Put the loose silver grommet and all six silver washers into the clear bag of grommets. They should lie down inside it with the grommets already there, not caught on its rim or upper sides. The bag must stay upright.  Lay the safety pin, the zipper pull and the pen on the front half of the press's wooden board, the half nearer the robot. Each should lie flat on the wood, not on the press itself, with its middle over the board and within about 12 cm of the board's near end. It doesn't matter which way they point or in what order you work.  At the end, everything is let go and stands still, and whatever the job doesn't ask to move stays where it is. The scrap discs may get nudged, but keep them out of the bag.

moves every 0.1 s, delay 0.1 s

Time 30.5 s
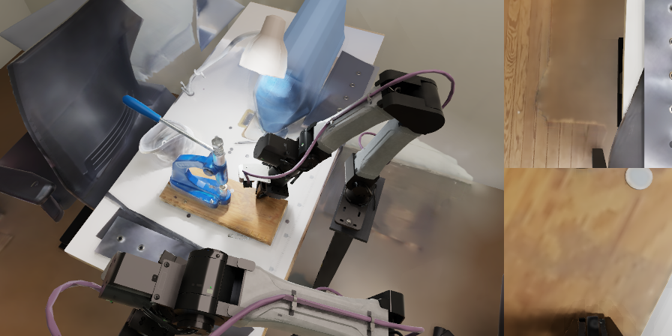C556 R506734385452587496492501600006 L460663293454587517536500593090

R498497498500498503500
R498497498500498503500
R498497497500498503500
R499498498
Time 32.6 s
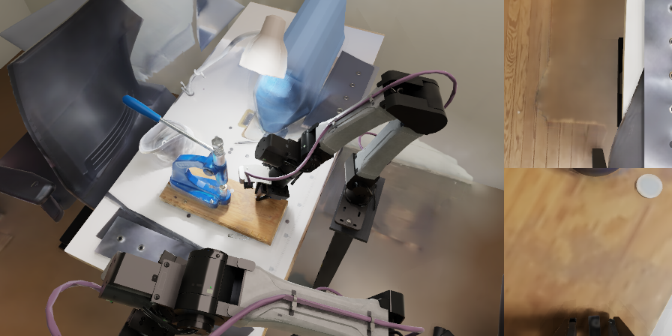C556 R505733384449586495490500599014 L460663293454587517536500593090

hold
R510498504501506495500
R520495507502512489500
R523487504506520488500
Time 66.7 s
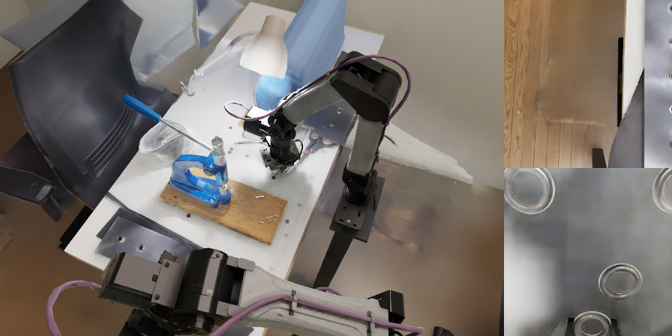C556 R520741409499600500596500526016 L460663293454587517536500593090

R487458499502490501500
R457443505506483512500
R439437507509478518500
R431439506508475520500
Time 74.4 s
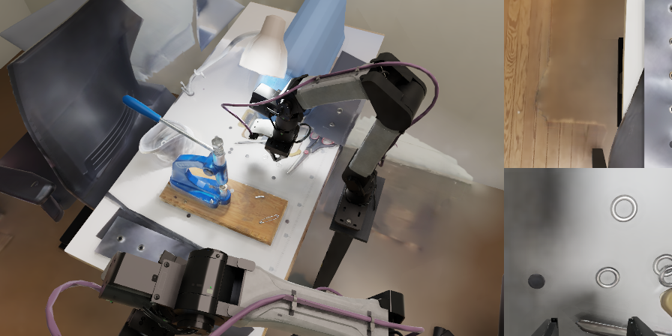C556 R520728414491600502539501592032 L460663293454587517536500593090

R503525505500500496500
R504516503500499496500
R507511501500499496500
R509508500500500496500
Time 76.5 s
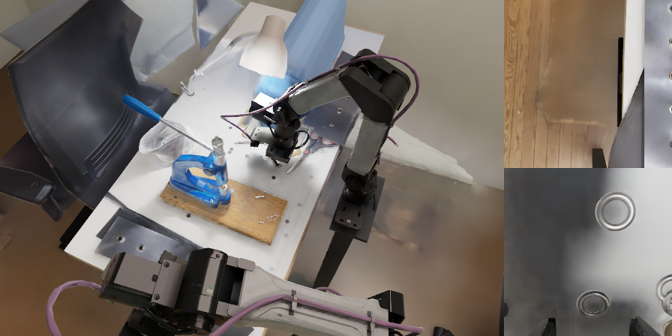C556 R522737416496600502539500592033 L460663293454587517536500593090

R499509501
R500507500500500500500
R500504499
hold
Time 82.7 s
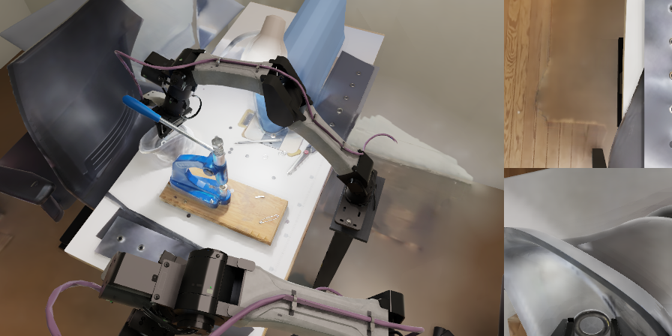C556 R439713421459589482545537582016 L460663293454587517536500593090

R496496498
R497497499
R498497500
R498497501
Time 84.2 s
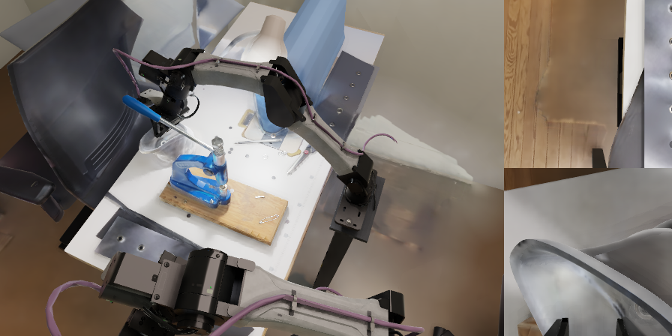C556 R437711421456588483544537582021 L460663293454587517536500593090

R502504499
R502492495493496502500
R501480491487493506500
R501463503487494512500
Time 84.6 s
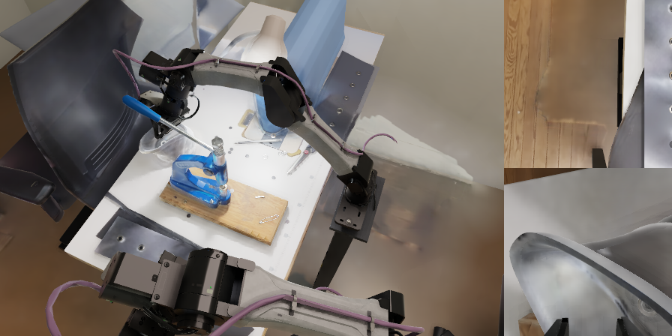C556 R437711419457588479542540581021 L460663293454587517536500593090

R501451515489497516500
R504453527497503516500
R505453530504506516500
R516457519512510513500
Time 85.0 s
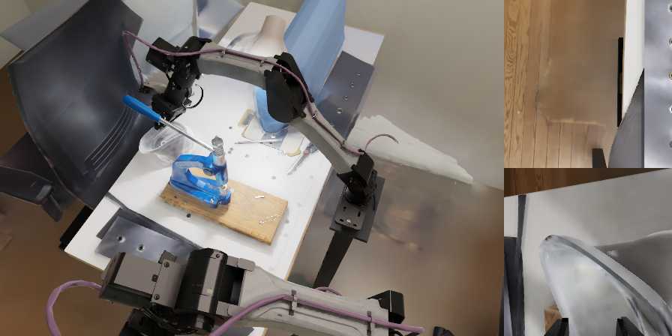C556 R438705424450581471538551577021 L460663293454587517536500593090

R524458511518514510500
R543468499522517504500
R554476493525519501500
R564491489523518497500
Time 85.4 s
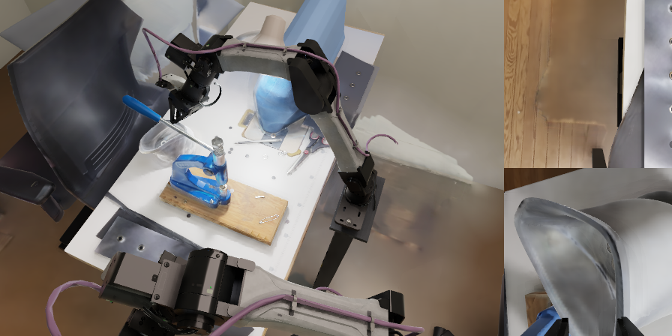C556 R452702424448584485546542578021 L460663293454587517536500593090

R567501490521517495500
R566511496518516495500
R567517499515515494500
R566522501513513493500
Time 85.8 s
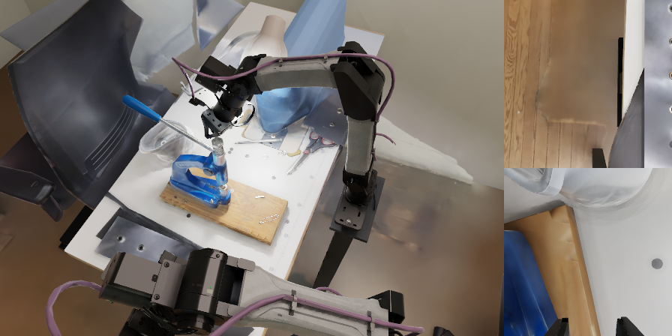C556 R473705416456590502557525578021 L460663293454587517536500593090

R565524502511512492500
R562528506508510490500
R561531510506509488500
R549532519503509489508
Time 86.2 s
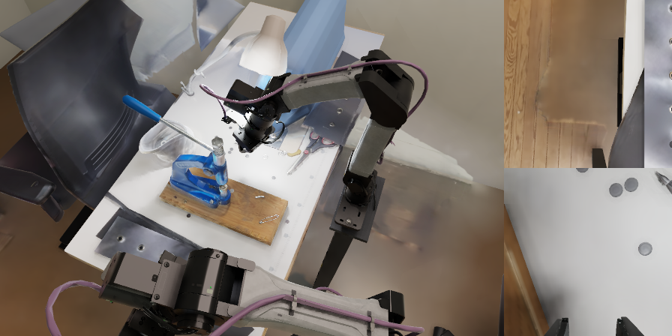C556 R498718413472595512566510574021 L460663293454587517536500593090

R540532526502509490508
R522528528503507495509
R509530524503504497505
R503524518503502498500
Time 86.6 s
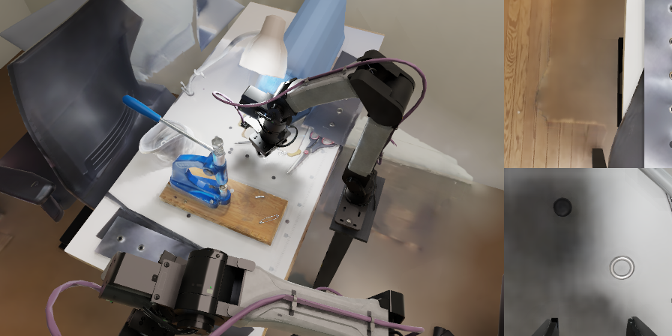C556 R510729418485598512574503568031 L460663293454587517536500593090

R501518515503502499500
R503509511503502500500
R505503508503502499500
R506501505503502499500
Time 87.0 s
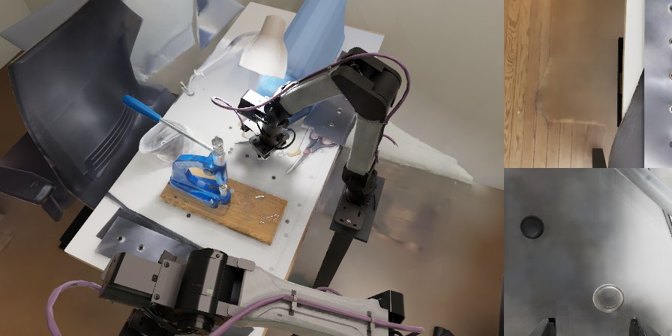C556 R510735421487599511574502567033 L460663293454587517536500593090

R506500504503502499500
R506500504503502499500
R506500504503502499500
R506500505503502499500
R505500504
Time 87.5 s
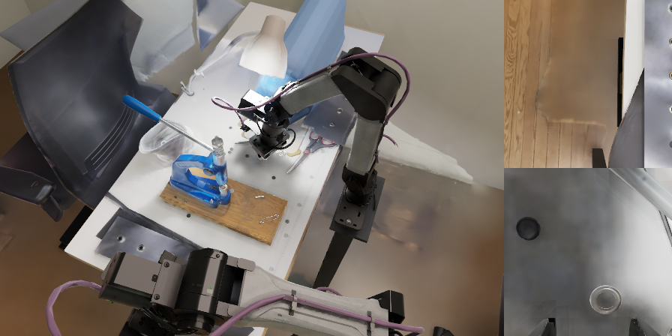C556 R511736421488599512574501567033 L460663293454587517536500593090

R503499504
R501498503
R499497502
R499497501
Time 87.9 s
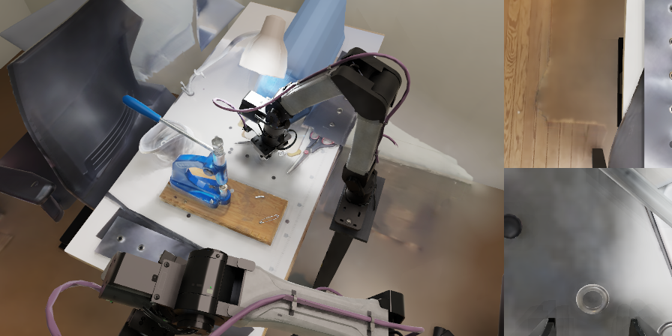C556 R512736422489598513575499566033 L460663293454587517536500593090

R499497500
R499498500
hold
hold
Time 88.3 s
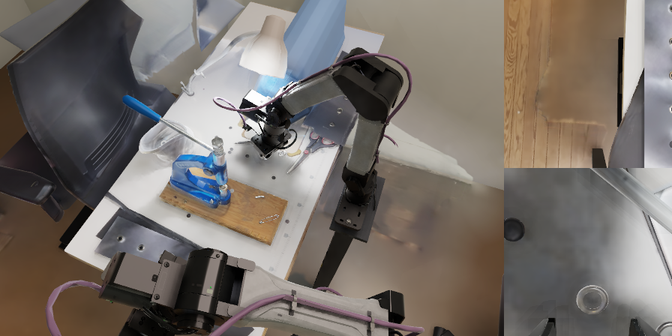C556 R512735422488598514575500566033 L460663293454587517536500593090

hold
R496505502500500501500
R492510505501500503500
R494514504
R498519502499499500500
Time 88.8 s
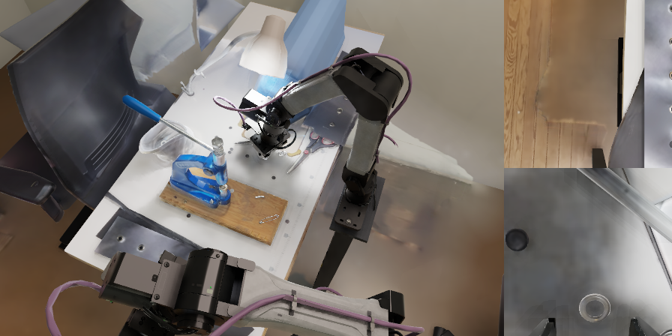C556 R510736423486598516575500566033 L460663293454587517536500593090

R501517499498499498500
R502514498498499497500
R502510497498499498500
R503508496498499498500
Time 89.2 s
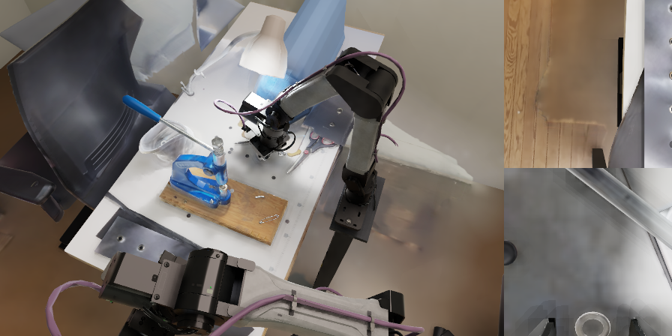C556 R510739424486598516576500565033 L460663293454587517536500593090

R503508496498499498500
R502507497498499498500
R501507497498499498500
R501507497498499498500
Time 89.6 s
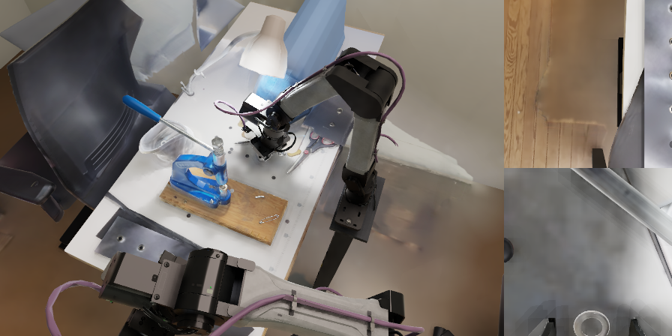C556 R511739423487598515576500565033 L460663293454587517536500593090

R501506498
R499503498
R499502498
R499502499
R500502499499499499478
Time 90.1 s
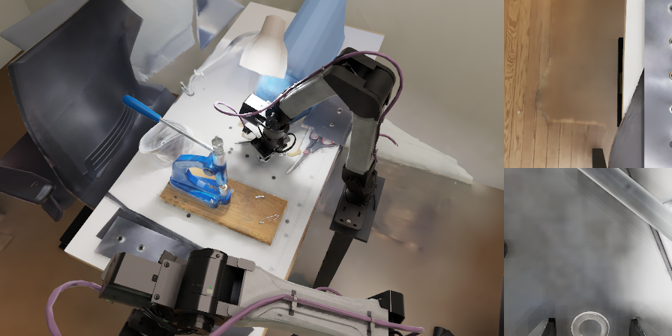C556 R511740423488598515576500565033 L460663293454587517536500593090

R500502499499499499478
R500502499500499499488
R501502499
R501502500
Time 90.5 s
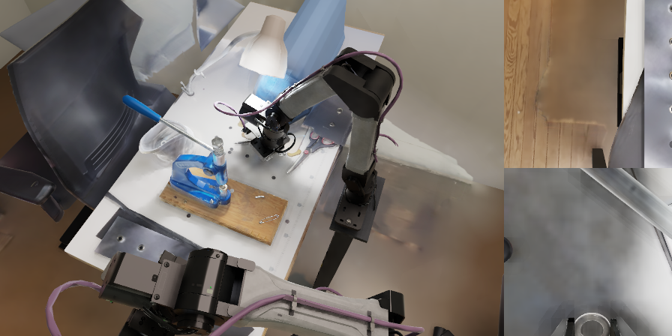C556 R511740423487598514576501565016 L460663293454587517536500593090

R502502500
R502502500500500499506
R502502500
R502502500
R502502500
R502502500
R502502500
R501502500
R501502500
R504497497499500498500
R507491495499501497500
R498477491501500501500
R487463489504499506500
R465447484506495514500
R448438483507492520500
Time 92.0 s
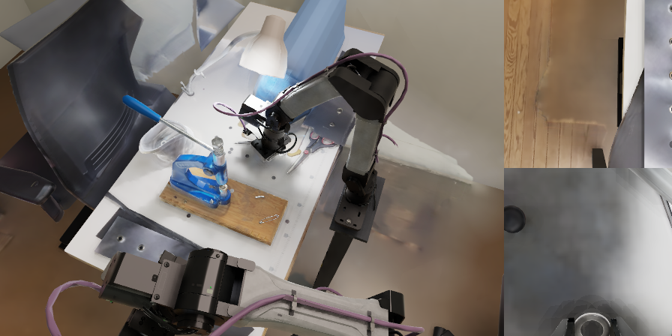C556 R510736420487598514574501567016 L460663293454587517536500593090

R440438485503490520500
R441441486498489517500
R440443490493489515500
R439447491490488513500
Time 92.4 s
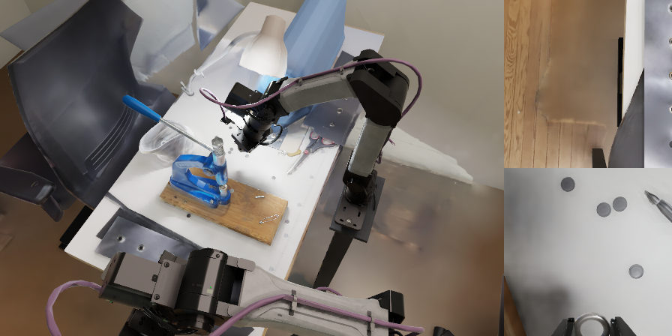C556 R492718416467593515566511575016 L460663293454587517536500593090

R438455490486486511500
R438458489483485511500
R438462492479483510500
R439464494476482510500
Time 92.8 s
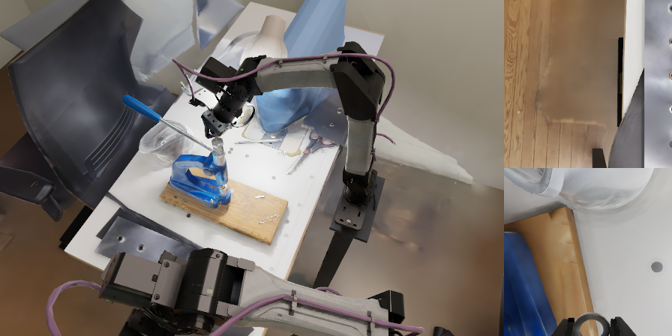C556 R470705416454589500554528579016 L460663293454587517536500593090

R442472505476484509500
R446480510477485508500
R457493510484489504500
R466502508491493502500
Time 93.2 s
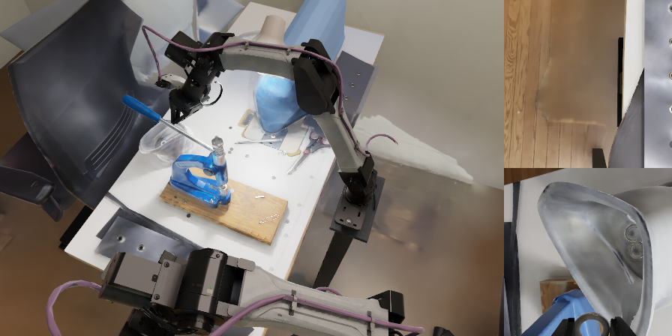C556 R450698422448583480542546578016 L460663293454587517536500593090

R478512499498496498500
R481517495503498496500
R486519490506499495500
R488521488508500494500
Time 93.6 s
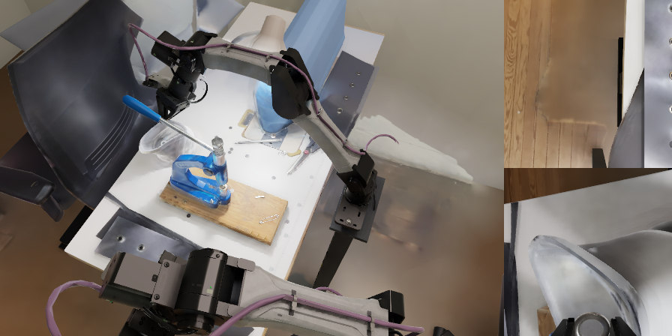C556 R440703427449582474540549577016 L460663293454587517536500593090

R493517489508501494500
R496514492507502495500
R498510495506502496500
R499509495504502497500
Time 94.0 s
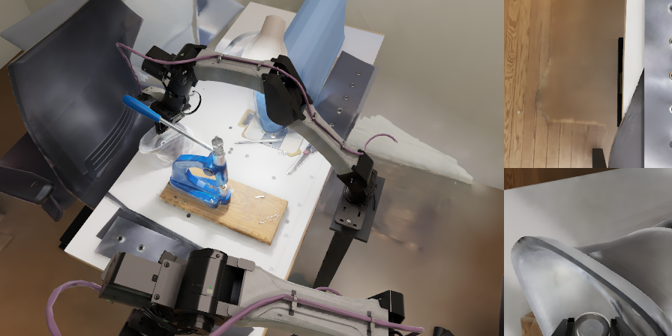C556 R438710422456588480542540581016 L460663293454587517536500593090

R498505495
R498502495500500500500
R496499496
R496498497
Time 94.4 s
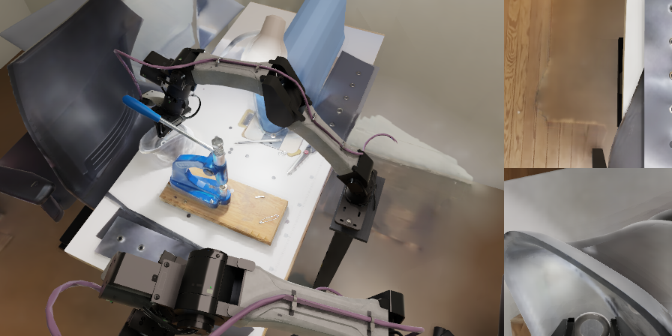C556 R438712421459589482544537582016 L460663293454587517536500593090

R496498497
R496498497
R496498497
R496498497
R497498497
R498498497
R499499498
hold
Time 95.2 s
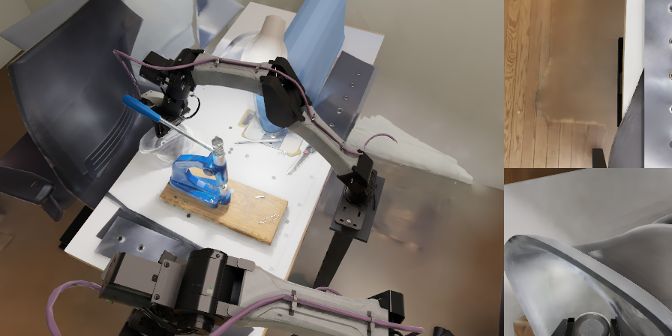C556 R438712421458589482544537582016 L460663293454587517536500593090

hold
hold
hold
hold
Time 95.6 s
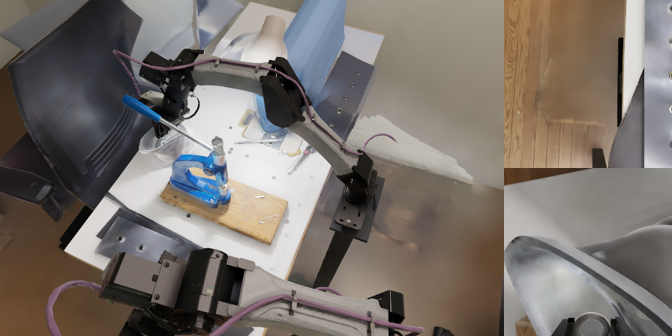C556 R437712421457589482544538582016 L460663293454587517536500593090

hold
R500498500
R500498500
R500498500501500500514
R500498500501500500506
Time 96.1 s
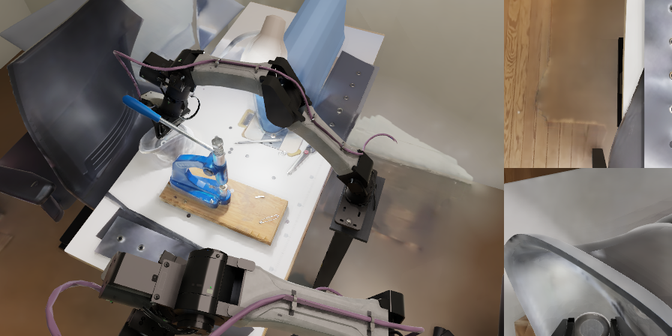C556 R438712421458589481544538582018 L460663293454587517536500593090

R500498500
R500498501
R500498501
R500498501
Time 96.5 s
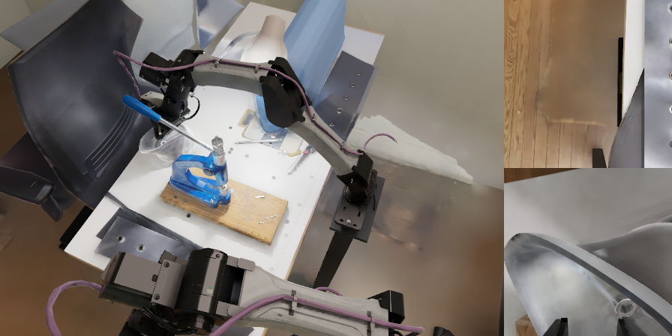C556 R437712420458589481543538582022 L460663293454587517536500593090

R500498501
R500486497494497504500
R500474493488494507500
R500458503487495513500
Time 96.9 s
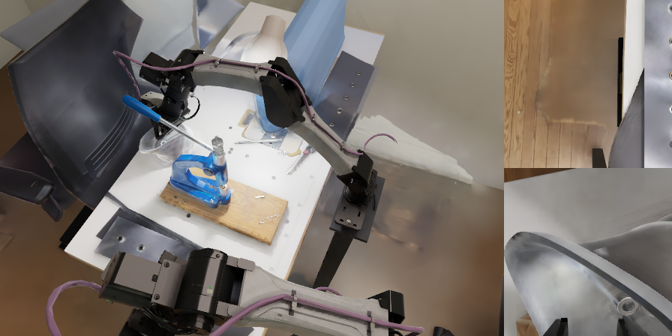C556 R437712420457588479543540581022 L460663293454587517536500593090

R501449515489496517500
R506456526497500516500
R507456529505503516500
R517461516515503513500
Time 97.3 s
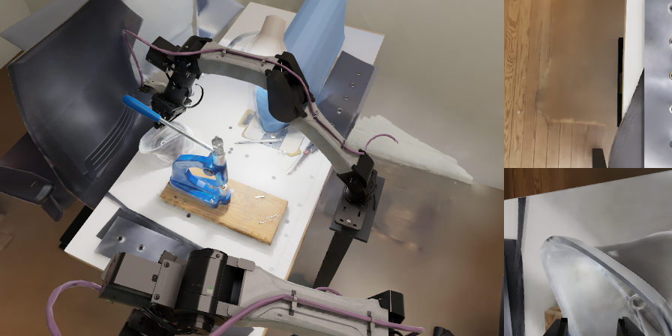C556 R439704425449581472539551577022 L460663293454587517536500593090

R525467506523503510500
R541481493528502506500
R550489486532502504500
R557500483530499503500
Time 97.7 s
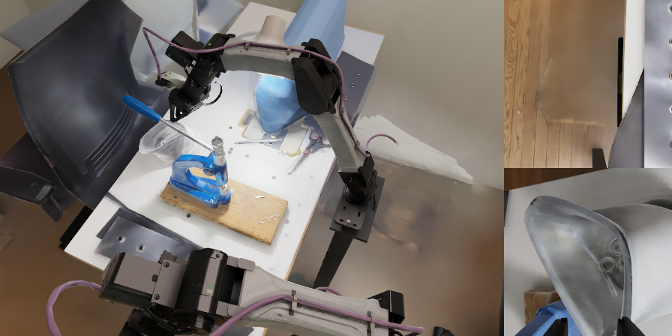C556 R449699425446583485540541582022 L460663293454587517536500593090

R558506485529497503500
R557513492525495504500
R558519494523493504500
R558523496520489504500
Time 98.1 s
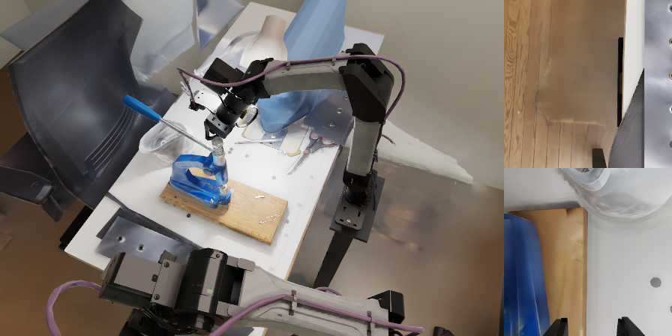C556 R476705414450587504537517591022 L460663293454587517536500593090

R559525496518486504500
R559526499515481504500
R562528502513477504500
R561525511510475505500
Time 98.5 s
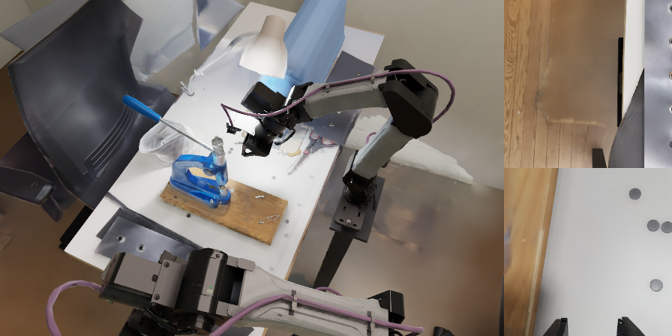C556 R500717410451586509525504597022 L460663293454587517536500593090

R559523514508473505500
R549518527506478505507
R543516534505483504507
R527519529503491503508
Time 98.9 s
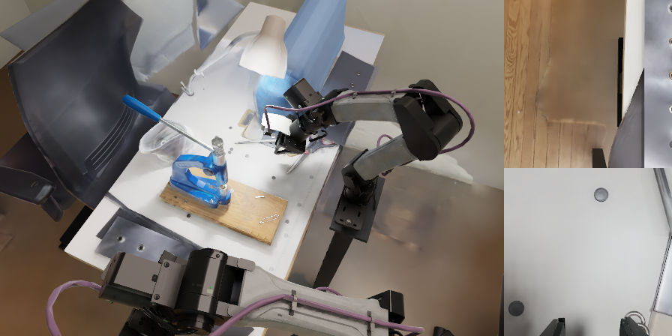C556 R521725420449585509514498599026 L460663293454587517536500593090

R514523522501496502505
R499522508500497502500
R496521501498499502500
R498514496497499502500
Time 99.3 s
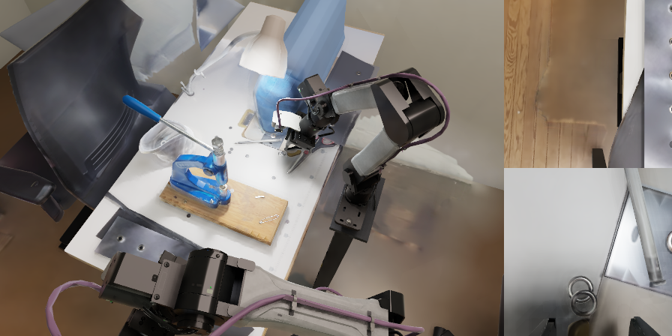C556 R527731427450586508512498599033 L460663293454587517536500593090

R500508494497500502500
R500503494497500502500
R500503494497499502500
R500502495497500502500
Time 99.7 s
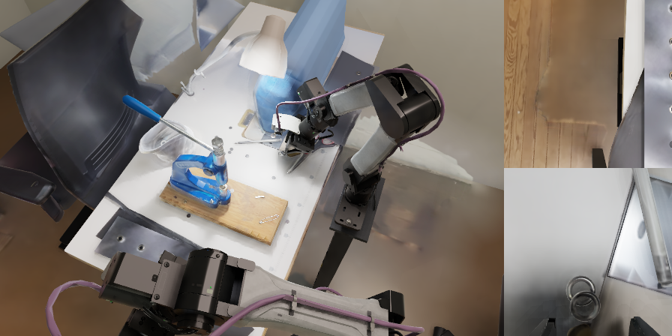C556 R527734427451587507512499599033 L460663293454587517536500593090

R500502495497500502500
R499502494497499502500
R499502494497499502500
R500502495
R500502496
R500501498
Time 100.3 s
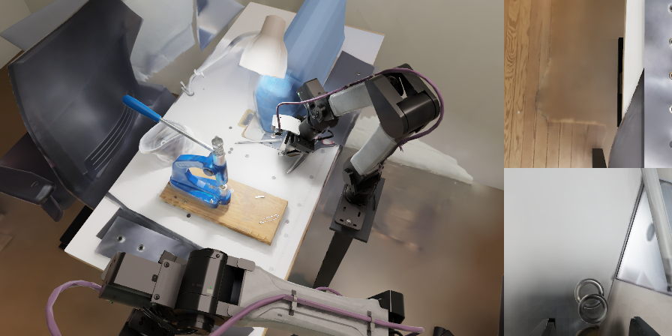C556 R527735426449586505512501599033 L460663293454587517536500593090

hold
hold
hold
R497504506503501501500
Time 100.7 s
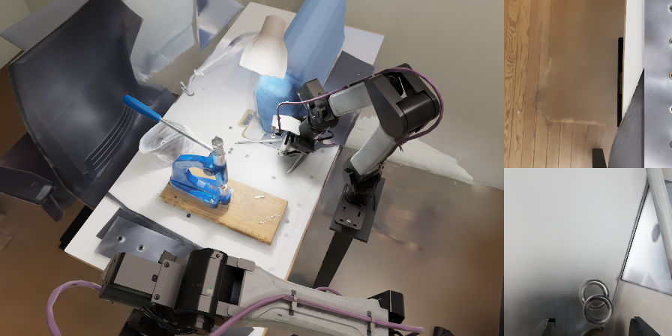C556 R527735425449586504511502599033 L460663293454587517536500593090

R492508511505501502500
R493512509504501501500
R495512507503501501500
R498509504502501500500
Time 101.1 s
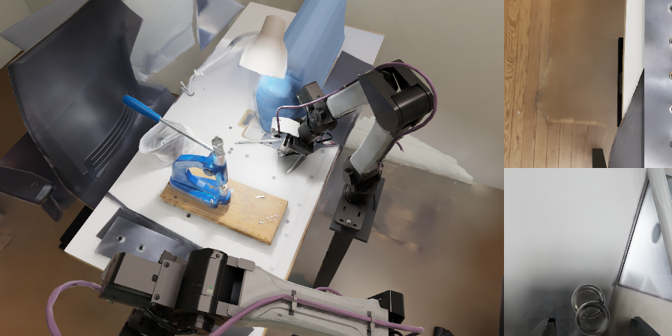C556 R526738426449586505512501599033 L460663293454587517536500593090

R499506502501501499500
R499503501
R500503499
R501503499
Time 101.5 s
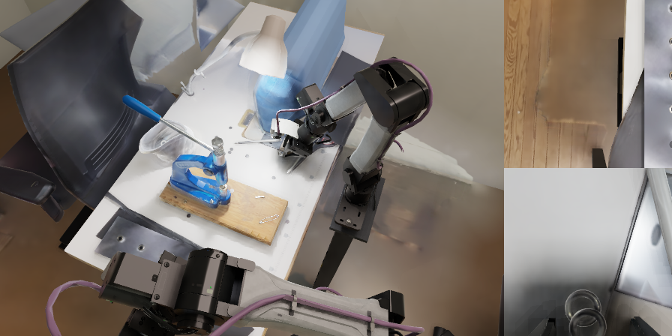C556 R526740427448585506512500599033 L460663293454587517536500593090

R501503499
R502503498
R502503498
R502503499
